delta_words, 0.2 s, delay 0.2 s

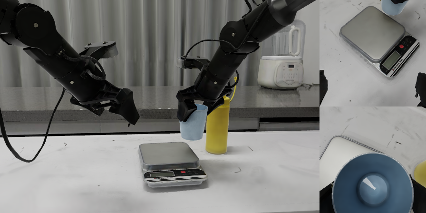R 85 151 616, -33 82 47, 82 -1 58, 72. L -91 120 491, 46 71 53, 76 0 -65, 98. Camera 291, 0 21 98, 100 0 0

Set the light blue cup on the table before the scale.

R right 71 down 14 near 13 cw 9 close 6 L right 0 tipaway 0 open 1
